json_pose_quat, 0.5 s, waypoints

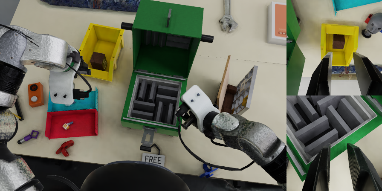R 302 -89 104, 50 51 -70, 76 -65 6, 18. L 347 190 191, 33 1 -94, 1 100 1, 24. Camera 81 -3 683, 40 4 -92, 11 -99 0
{"right": {"position": [0.302, -0.089, 0.104], "rotation": [0.137, -0.834, -0.394, -0.361], "gripper": 0.018}, "left": {"position": [0.347, 0.190, 0.191], "rotation": [0.170, 0.006, 0.985, 0.004], "gripper": 0.024}}

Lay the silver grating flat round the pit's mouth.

{"right": {"position": [0.285, -0.159, 0.110], "rotation": [0.058, -0.876, -0.121, -0.464], "gripper": 0.016}, "left": {"rotation": [0.169, 0.006, 0.986, 0.005], "gripper": 0.025}}
